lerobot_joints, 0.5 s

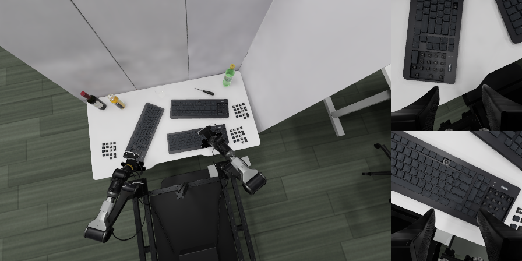R joints 27 68 -38 -4 52 5, 206 -214 140, 26 12 -96, 40 -91 0, 58. L joints -26 46 -27 2 56 -2, 144 246 141, 27 -11 -96, -38 -93 0, 58. Camera 49 -102 1230, 20 -4 -98, -19 -98 0
{"right_j1.pos": 27.0, "right_j2.pos": 68.0, "right_j3.pos": -38.4, "right_j4.pos": -3.8, "right_j5.pos": 51.6, "right_j6.pos": 5.5, "right_grip.pos": 60, "left_j1.pos": -26.1, "left_j2.pos": 45.8, "left_j3.pos": -27.3, "left_j4.pos": 2.0, "left_j5.pos": 56.3, "left_j6.pos": -1.9, "left_grip.pos": 60}

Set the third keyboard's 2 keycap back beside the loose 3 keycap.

{"done": true}
